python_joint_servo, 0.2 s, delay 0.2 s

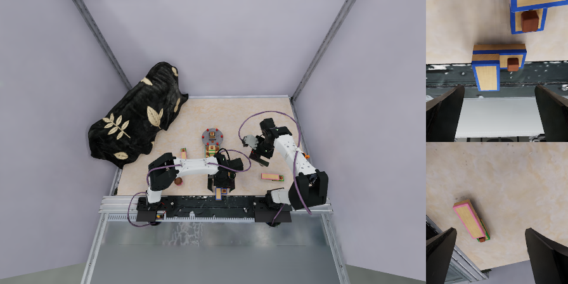R joints 11 76 61 -68 -9 -57, 217 -267 133, 7 18 -98, 93 -37 0, 83. L joints -72 113 82 -59 3 -72, 67 -43 59, -6 -2 -100, -1 -100 2, 83. Camera -150 -21 979, 48 2 -88, 1 -100 -2
right.servo_j([0.185, 1.331, 1.063, -1.181, -0.162, -0.992])
right.gripper.move(0.083)
left.servo_j([-1.262, 1.974, 1.432, -1.037, 0.047, -1.253])
left.gripper.move(0.083)

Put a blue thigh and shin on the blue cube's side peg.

right.gripper.move(0.084)
left.servo_j([-1.252, 2.013, 1.423, -1.017, 0.060, -1.246])
left.gripper.move(0.084)
